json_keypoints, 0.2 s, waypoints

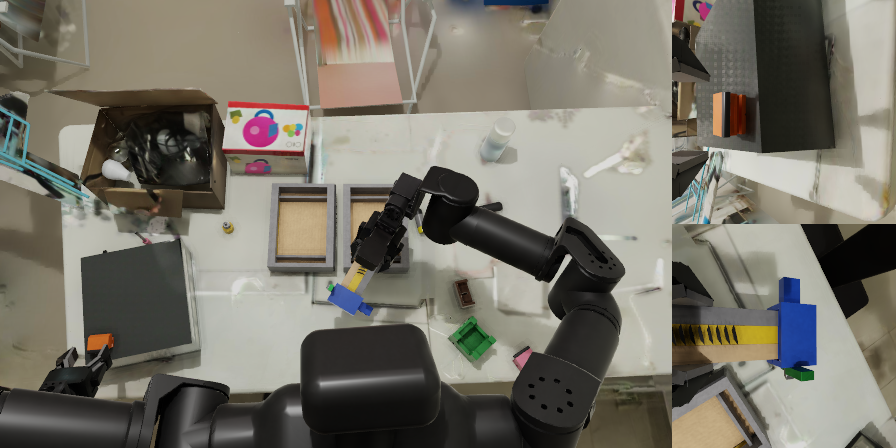R 345 -41 186, -29 28 -92, 53 84 8, 50. L 166 544 187, 70 4 -71, -5 100 0, 59. Camera 36 23 1308, 33 0 -94, -3 -100 -1
{"right": {"points": [380.2, -73.9, 296.2, 326.4, -70.3, 183.5, 363.4, -11.3, 189.3]}, "left": {"points": [81.3, 540.0, 272.4, 163.8, 584.0, 187.5, 167.9, 504.7, 187.4]}}

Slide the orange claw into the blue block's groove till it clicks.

{"right": {"points": [380.2, -73.6, 296.4, 337.4, -53.1, 185.2, 352.7, -28.6, 187.6]}, "left": {"points": [81.5, 539.9, 271.0, 164.7, 583.2, 186.1, 168.1, 503.2, 186.4]}}
